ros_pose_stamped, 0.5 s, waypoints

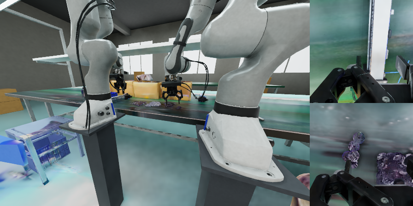R 318 -53 24, 1 -11 -99, -6 99 -11, 88. L 361 461 77, 0 0 -100, 10 99 0, 59. Camera -377 -154 225, 91 32 -27, 34 -94 0
right_pose: {position: {x: 0.3183, y: -0.0531, z: 0.0235}, orientation: {x: -0.032, y: 0.998, z: -0.055, w: 0.002}}
right_gripper: {position: 0.0876}
left_pose: {position: {x: 0.3613, y: 0.4612, z: 0.0771}, orientation: {x: -0.052, y: -0.999, z: -0.002, w: 0.001}}
left_gripper: {position: 0.0586}

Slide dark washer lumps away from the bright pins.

right_pose: {position: {x: 0.3270, y: -0.0154, z: 0.0065}, orientation: {x: -0.029, y: 0.998, z: -0.059, w: 0.000}}
left_pose: {position: {x: 0.3254, y: 0.3707, z: 0.0865}, orientation: {x: -0.046, y: -0.999, z: -0.025, w: 0.000}}
left_gripper: {position: 0.0706}
